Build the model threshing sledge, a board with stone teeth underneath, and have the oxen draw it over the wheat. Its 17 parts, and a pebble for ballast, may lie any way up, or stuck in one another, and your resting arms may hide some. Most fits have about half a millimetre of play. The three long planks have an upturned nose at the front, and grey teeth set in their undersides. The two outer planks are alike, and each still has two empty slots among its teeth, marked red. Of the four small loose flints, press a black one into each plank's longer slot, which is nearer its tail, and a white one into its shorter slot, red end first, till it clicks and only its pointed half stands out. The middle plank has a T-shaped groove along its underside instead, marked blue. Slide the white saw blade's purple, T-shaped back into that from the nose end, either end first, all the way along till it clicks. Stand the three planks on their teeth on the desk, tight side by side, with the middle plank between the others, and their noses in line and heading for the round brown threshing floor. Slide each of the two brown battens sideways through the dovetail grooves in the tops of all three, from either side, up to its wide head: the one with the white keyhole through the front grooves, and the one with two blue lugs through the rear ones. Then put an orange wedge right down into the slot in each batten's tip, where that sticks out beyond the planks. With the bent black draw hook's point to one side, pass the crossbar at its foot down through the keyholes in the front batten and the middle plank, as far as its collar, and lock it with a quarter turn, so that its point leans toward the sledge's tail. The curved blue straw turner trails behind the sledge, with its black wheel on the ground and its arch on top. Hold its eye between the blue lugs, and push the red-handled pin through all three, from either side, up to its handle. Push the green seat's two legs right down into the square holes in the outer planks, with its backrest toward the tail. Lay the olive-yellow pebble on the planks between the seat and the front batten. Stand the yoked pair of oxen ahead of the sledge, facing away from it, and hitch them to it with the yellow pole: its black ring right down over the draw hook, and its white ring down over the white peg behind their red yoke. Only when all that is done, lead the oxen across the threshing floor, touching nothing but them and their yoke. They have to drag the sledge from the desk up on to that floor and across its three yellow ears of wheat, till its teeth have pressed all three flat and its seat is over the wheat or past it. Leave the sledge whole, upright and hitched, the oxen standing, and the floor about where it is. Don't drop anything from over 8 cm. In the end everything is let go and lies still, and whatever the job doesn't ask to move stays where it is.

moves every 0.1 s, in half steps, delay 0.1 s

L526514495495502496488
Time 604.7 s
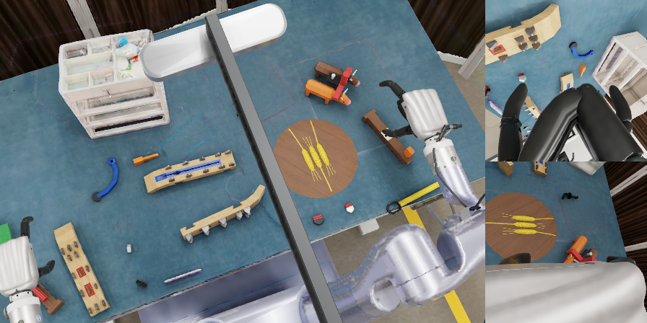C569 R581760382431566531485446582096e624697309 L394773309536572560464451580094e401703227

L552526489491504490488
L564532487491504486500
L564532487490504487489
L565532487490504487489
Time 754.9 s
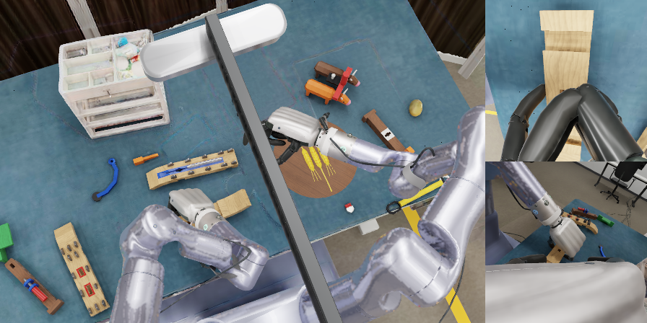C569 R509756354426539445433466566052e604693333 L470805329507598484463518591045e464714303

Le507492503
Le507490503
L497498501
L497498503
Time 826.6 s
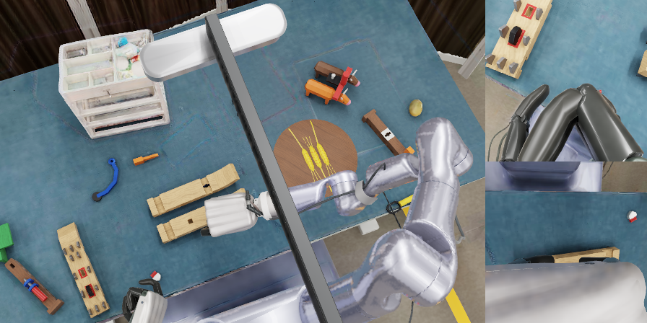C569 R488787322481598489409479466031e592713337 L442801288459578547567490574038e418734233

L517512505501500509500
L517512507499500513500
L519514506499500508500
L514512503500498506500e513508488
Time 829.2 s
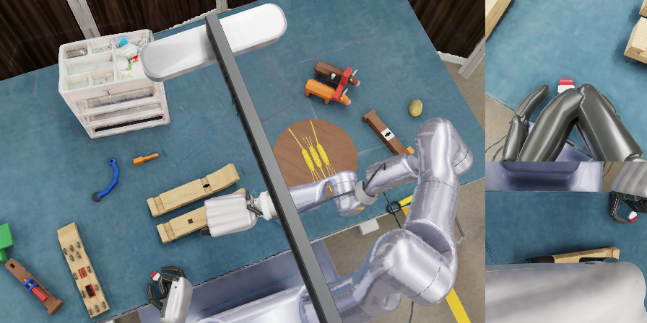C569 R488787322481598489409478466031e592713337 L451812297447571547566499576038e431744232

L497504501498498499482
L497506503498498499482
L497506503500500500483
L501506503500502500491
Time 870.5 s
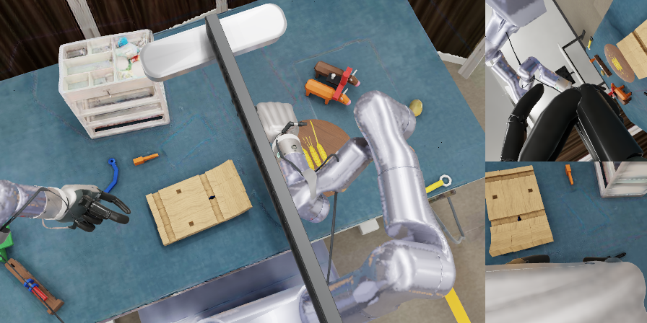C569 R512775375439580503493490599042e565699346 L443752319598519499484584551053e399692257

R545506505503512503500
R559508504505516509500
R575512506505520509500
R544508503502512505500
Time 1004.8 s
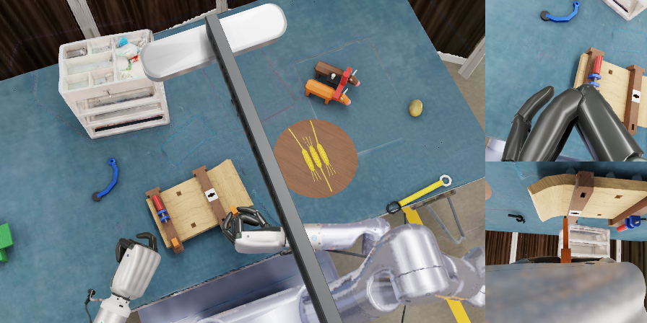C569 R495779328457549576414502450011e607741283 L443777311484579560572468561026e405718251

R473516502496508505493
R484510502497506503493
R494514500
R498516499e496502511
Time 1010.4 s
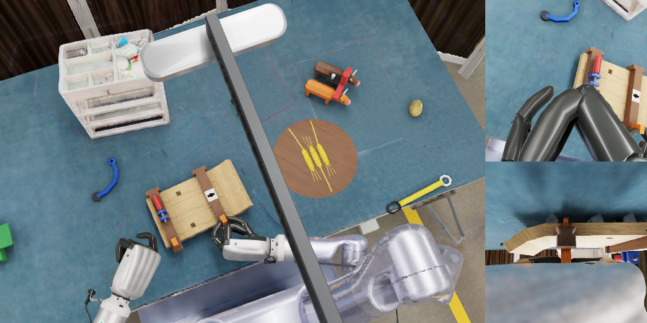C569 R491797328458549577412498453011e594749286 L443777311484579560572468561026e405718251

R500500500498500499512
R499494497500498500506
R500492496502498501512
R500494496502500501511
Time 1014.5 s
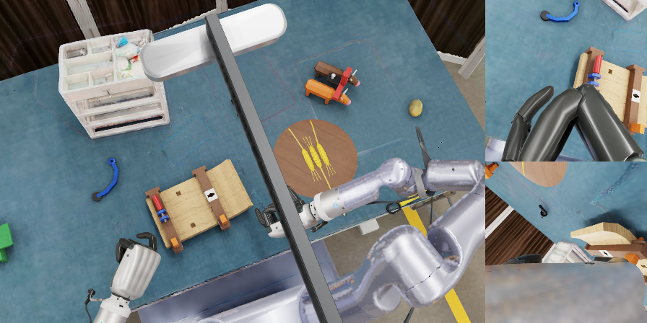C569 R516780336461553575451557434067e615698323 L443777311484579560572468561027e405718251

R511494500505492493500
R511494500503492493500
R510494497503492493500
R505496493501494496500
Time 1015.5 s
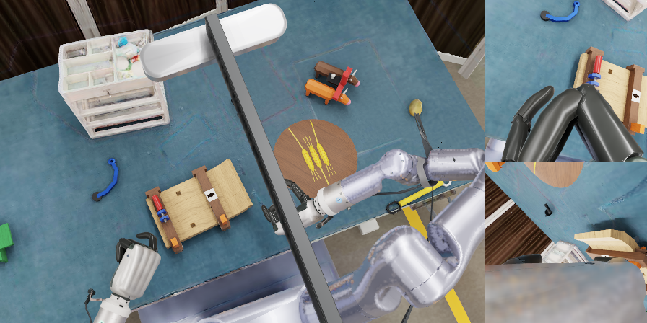C569 R519778338460552575458562434067e613691325 L443777311484579560572468561027e405718251

R500498494
R500498494
R500500494
R499500493
R499498493
R500498496
R518494503506490490500
R538490513513480477500
R548492519517476474500
R548496519519474475500
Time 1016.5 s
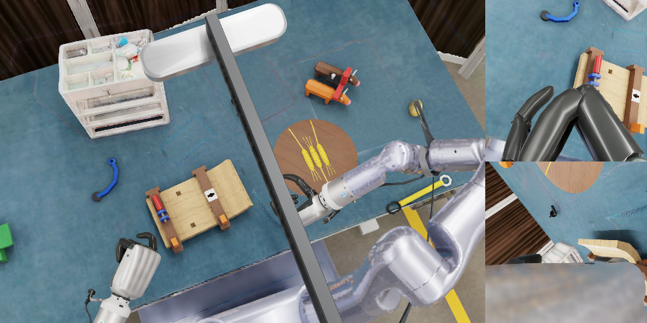C569 R525777341459551576472572436067e611683327 L443777311484579560572468561027e405718251

R550502520519474475500
R552504521518474477500
R555510520518474477500
R556514520518474477500
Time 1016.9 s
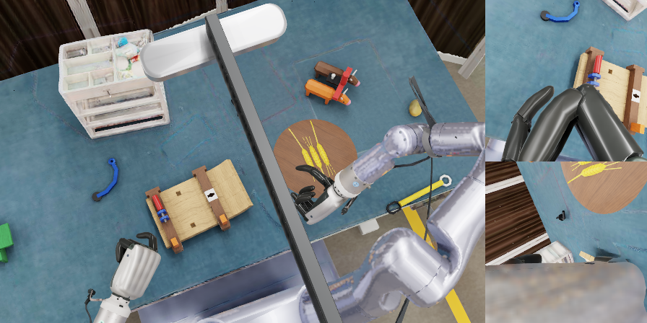C569 R535778346454548575496583445067e607675328 L443777311484579560572468561027e405718251

R556516522520474478500e497488497
R558516523520474478500e499490497
R556516522520474478500
R558516523520474478500
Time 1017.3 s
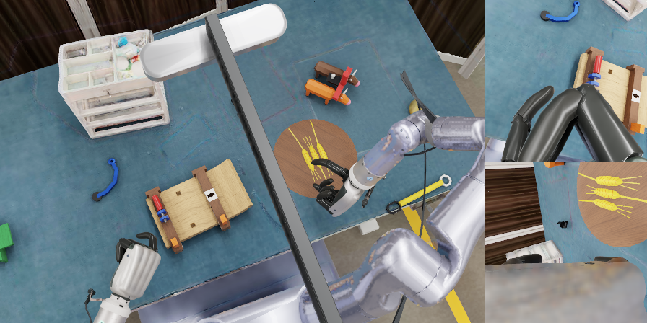C569 R547782352448545573519589459067e605671328 L443777311484579560572468561027e405718251

R555514524519474480500
R557514525520474478500
R557516525520474478500
R555516524520474478500
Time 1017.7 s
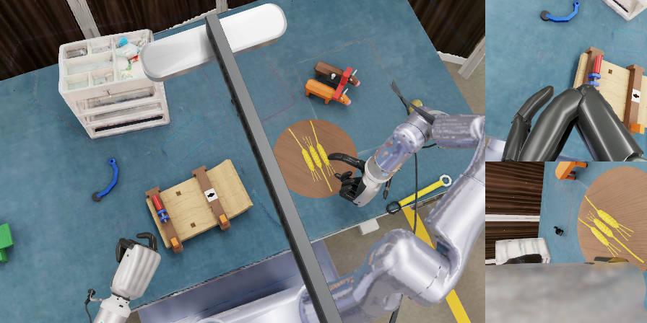C569 R558785358441542569538590478067e603669329 L443777311484579560572468561027e405718251

R556516522520474478500
R554514522519472480500e504504500
R556516522517474479500e510510497
R556518522518474477500
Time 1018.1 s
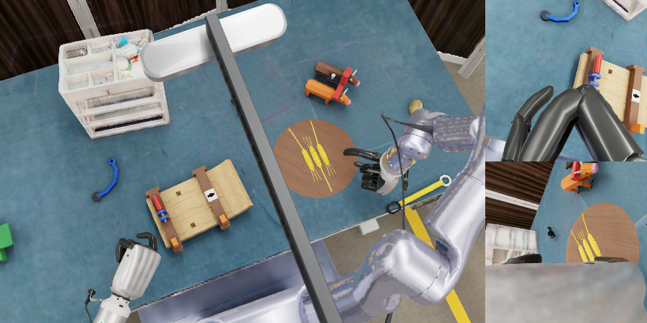C569 R569788364436542565553585499067e603669329 L443777311484579560572468561027e405718251

R556518520518472477500
R556518520518472477500
R558518523518474477500
R556516527518472477500
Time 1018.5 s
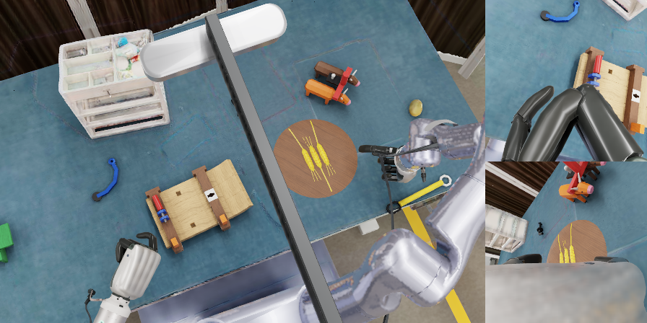C569 R581791370431544558564574521067e606674328 L443777311484579560572468561027e405718251

R553516528518474477500
R553516530518474477500
R552516532516474476500
R551516533516474476500
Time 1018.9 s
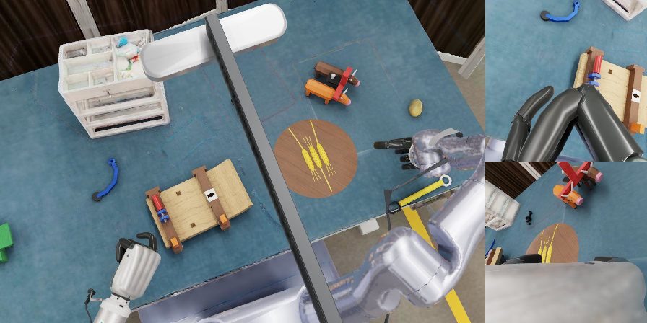C569 R591794377428548550569559542068e610680326 L443777311484579560572468561027e405718251

R549516535514474475500
R548514536514474475500
R547514538514474475500
R546516536512474475500
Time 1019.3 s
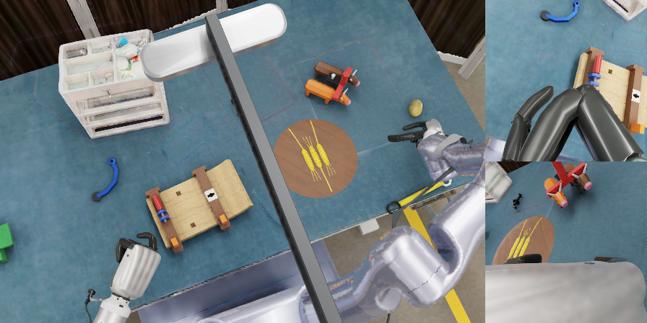C569 R601797385428556542568541561068e613687325 L443777311484579560572468561027e405718251

R543514539512472475500
R543514539512472475500
R543516539512474475500
R541516538512474477500
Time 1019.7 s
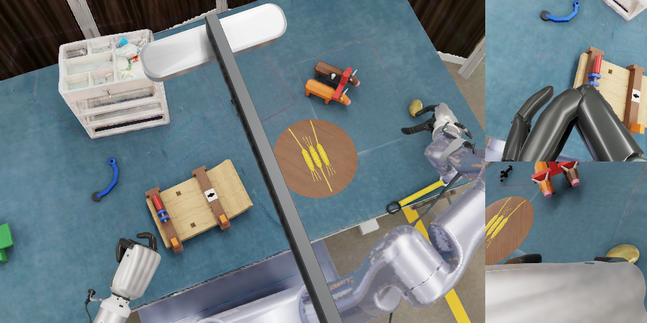C569 R611800394432565534560523577068e615694323 L443777311484579560572468561027e405718251

R522510520507484488500
R519508516507486488500
R523510522508484486500
R527508524508484486500
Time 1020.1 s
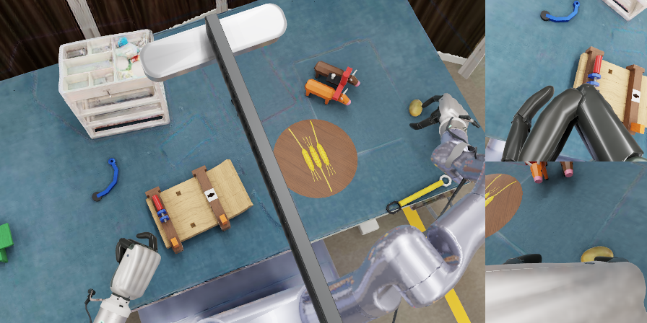C569 R617802399436570530552511585068e615701321 L443777311484579560572468561027e405718251

R513506512504490491500
R510506508503492493500
R513504512503492493500
R514504512503492493500
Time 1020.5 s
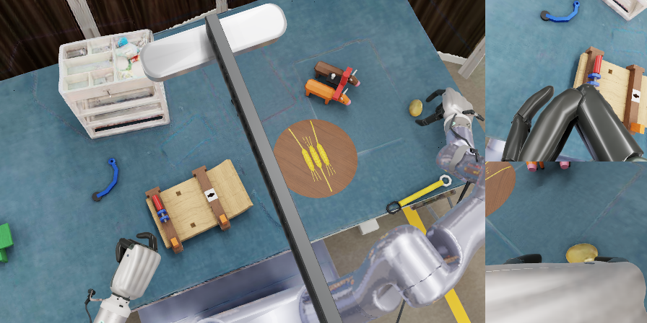C569 R620803402438574527546506588068e616705320 L443777311484579560572468561027e405718251

R509504510505492493500
R508506507503494493500
R510504508502494494500
R509502510504494495500
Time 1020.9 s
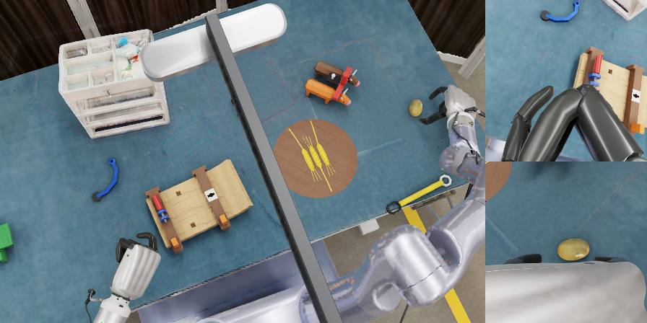C569 R622804404440576526543502590068e615708319 L443777311484579560572468561027e405718251

R506502507502494494500
hold
hold
hold
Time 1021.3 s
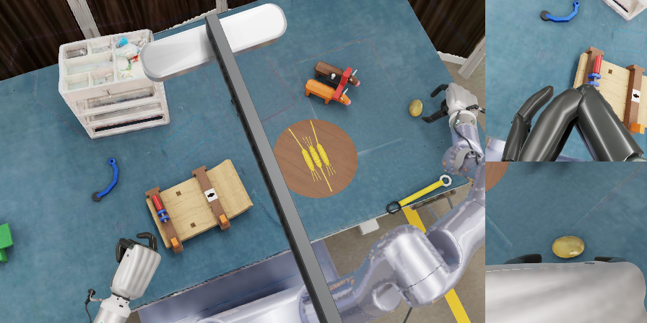C569 R623804405441577525540501592068e614711319 L443777311484579560572468561027e405718251

hold
R490512504
R483520506
R480522507
R489514506
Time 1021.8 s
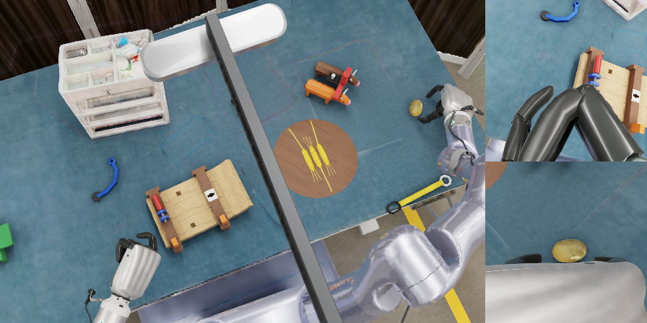C569 R621807406441577525540500592068e613713320 L443777311484579560572468561027e405718251

R492510503
R492510503
R494510504
R492512503
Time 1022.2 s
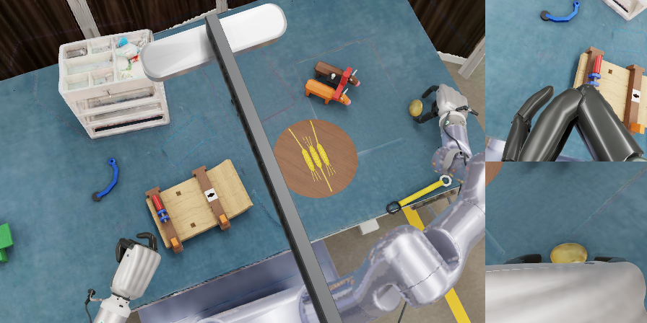C569 R619809407441577526540500592068e611715321 L443777311484579560572468561027e405718251

R493510501
R496506500
hold
R502500501502500501483
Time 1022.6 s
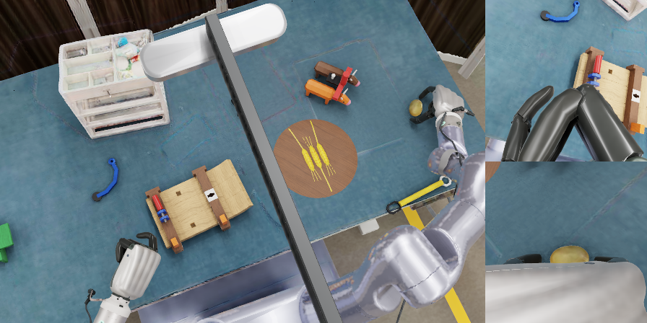C569 R618810407441577526540500592068e610717321 L443777311484579560572468561027e405718251

R500500500502500501483
R500502500501500498483
R500500500500500500491
R500500500500500500460
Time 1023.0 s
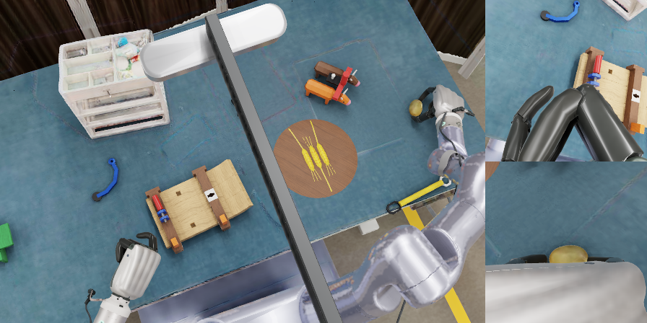C569 R618811407441576526540500591046e610717321 L443777311484579560572468561027e405718251

R503500499498500499460
R503498499500500500461
R502498501500500500461
R500500500500500500461
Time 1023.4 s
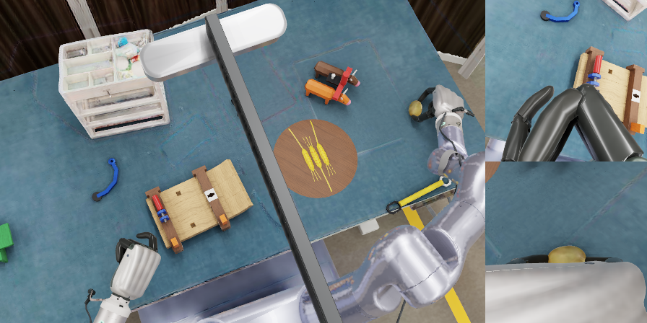C569 R618811407441576526540500592044e611714321 L443777311484579560572468561027e405718251

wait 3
R501468498
R497438497
R480444492501496498490
R457470478500492500490
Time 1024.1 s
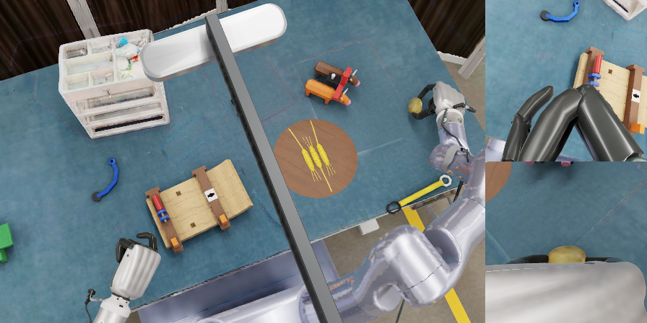C569 R615802406441577525538500592044e613709321 L443777311484579560572468561027e405718251

R437486468497490503490
R467488485
R468488487500494500490
R451492476498490499490
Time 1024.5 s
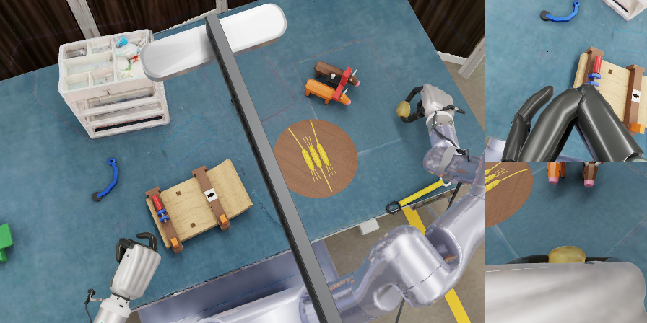C569 R605801401439577519533502595044e615703322 L443777311484579560572468561027e405718251

R437492470497488501490
R460492482498494499490
R462492483498494499490
R449490477500490500490
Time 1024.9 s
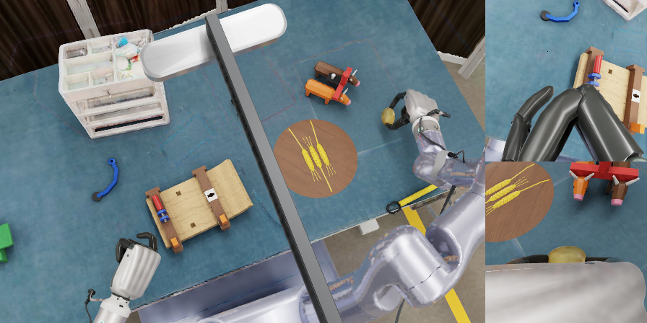C569 R592799395437577513525505597044e614700323 L443777311484579560572468561027e405718251

R436492472499488502490
R458494481500492500490
R460492482500492500490
R450492475498492499490
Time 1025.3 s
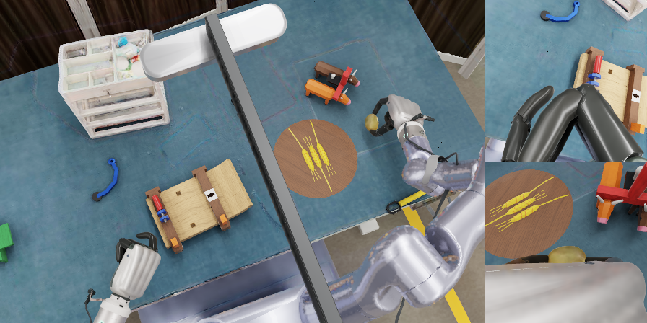C569 R583798391436577508519505598044e613699325 L443777311484579560572468561027e405718251

R436492472497490501490
R457494483500494500490
R458496481500492500490
R446496474500490500490
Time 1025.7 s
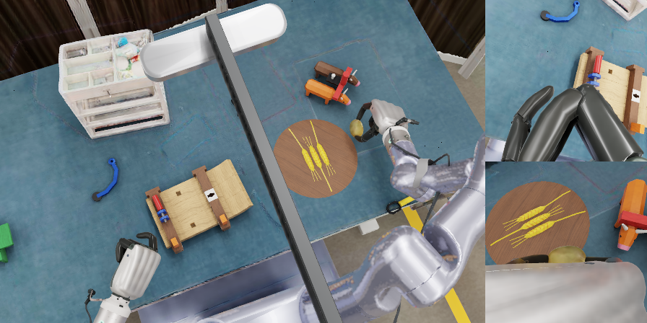C569 R573797386436577504513506599044e611699327 L443777311484579560572468561027e405718251

R433496469499488502490
R456496480500494500490
R456496480500494500490
R446496474500490500490
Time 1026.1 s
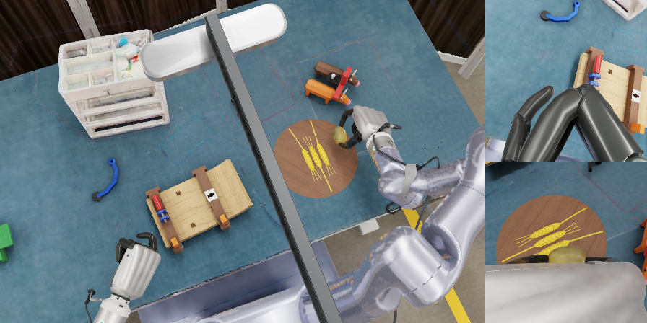C569 R562796381436577500506506600044e609701329 L443777311484579560572468561027e405718251

R433496469499488502490
R456496480499494502490
R454496480500494500490
R446496474500490500490
